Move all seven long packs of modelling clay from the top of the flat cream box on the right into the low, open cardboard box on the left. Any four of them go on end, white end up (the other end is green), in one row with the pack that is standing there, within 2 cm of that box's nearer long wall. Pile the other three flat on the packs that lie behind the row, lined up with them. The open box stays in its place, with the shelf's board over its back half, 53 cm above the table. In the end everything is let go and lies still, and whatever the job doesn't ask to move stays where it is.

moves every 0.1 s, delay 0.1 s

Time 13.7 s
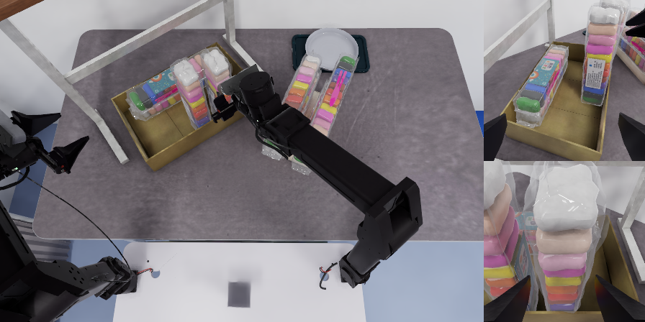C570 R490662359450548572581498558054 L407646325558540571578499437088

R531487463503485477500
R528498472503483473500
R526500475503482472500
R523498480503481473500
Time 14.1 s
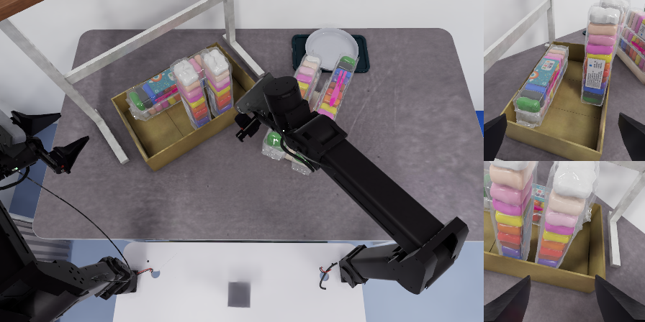C570 R502656347453558566568476570054 L407646325558540571578499437088

R523498482503480473500
R522500484503480473500
R522501484502480473500
R523500485502480474508
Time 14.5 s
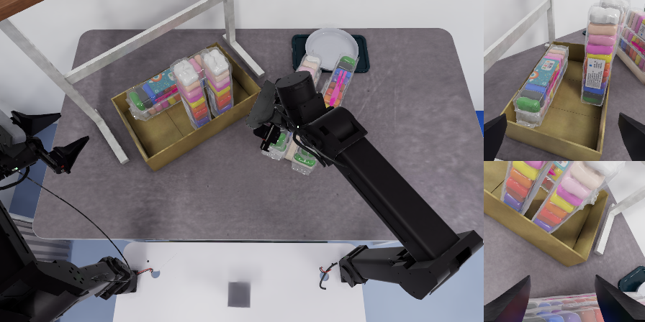C570 R511654341459570559538454580054 L407646325558540571578499437088

R524501487502480474508
R524501488502480473508
R524501488502480473500
R524502489501480474506
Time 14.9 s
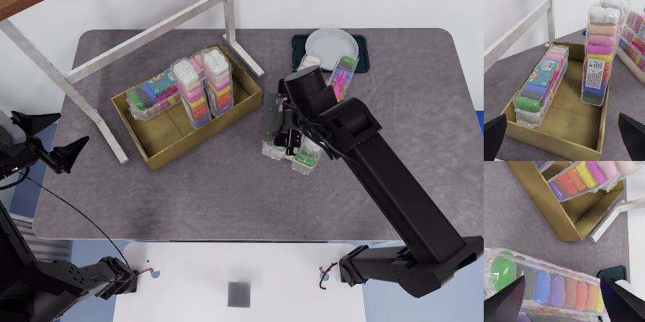C570 R520654338470579554502444583064 L407646325558540571578499437088

R525502490500480474500
R524502490499480474506
R524503490499479474500
R524504491499479474506
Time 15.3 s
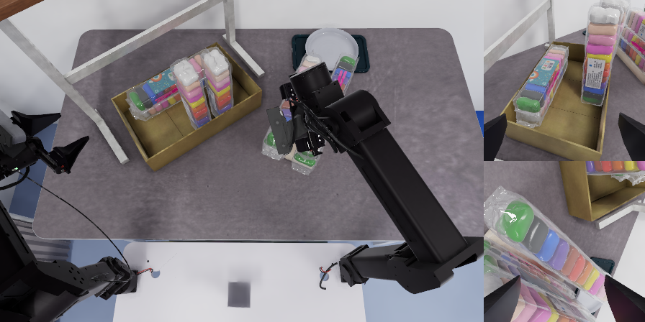C570 R529654335484585550466448578072 L407646325558540571578499437088

R525505492498479474505
R524507493497480474500
R523509494496480474500
R522512495495480474500
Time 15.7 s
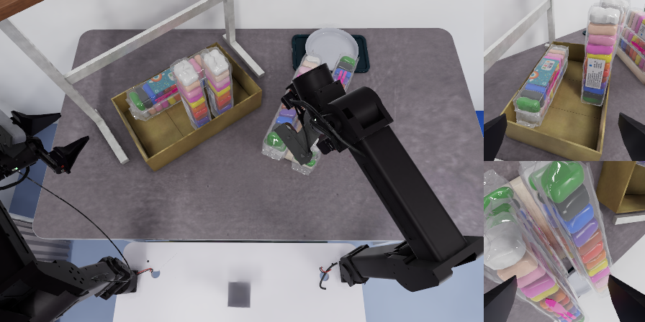C570 R537655334500588547434464566077 L407646325558540571578499437088

R523516495494480474500
R522516496494481475500
R520515497494482476500
R512508498496488485500
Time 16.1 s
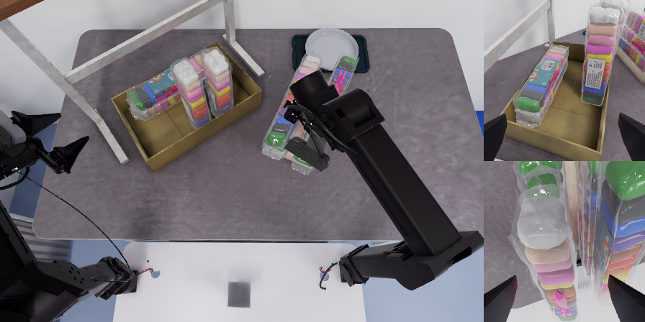C570 R545661334517588545414491550077 L407646325558540571578499437088

R505503498498494493500
R501501497499497498500
R501501497
R501501497
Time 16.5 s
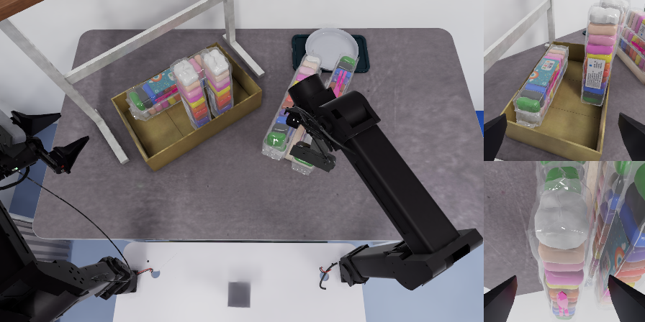C570 R547662334522587545410500544077 L407646325558540571578499437088

R501501497
R500501497
R500501498
R500501498
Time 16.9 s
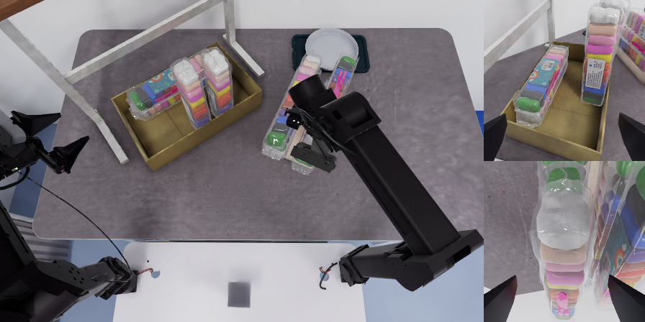C570 R547662334522587545410500543077 L407646325558540571578499437088

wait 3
R504511511
R509522522500498501500
R510525528
R508521526
R505515521
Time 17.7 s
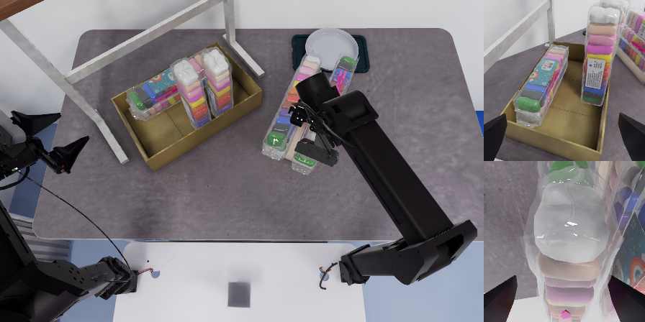C570 R551669340522587544409501542077 L407646325558540571578499437088

R505513516
R502507510501499500460
R501503505500499500460
R499500502500499500460
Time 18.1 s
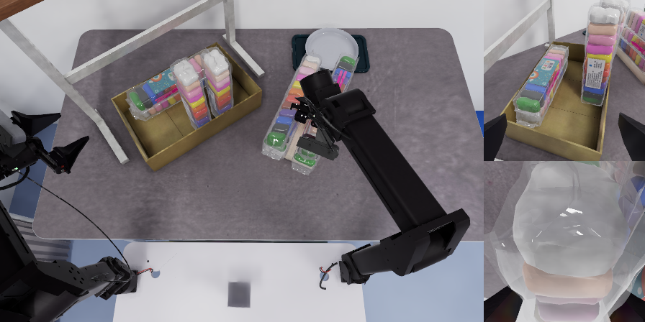C570 R552674344521587544409501541055 L407646325558540571578499437088

R500500502500500500460
R500500502500500500460
R500500502500500500461
R500500501501500501461
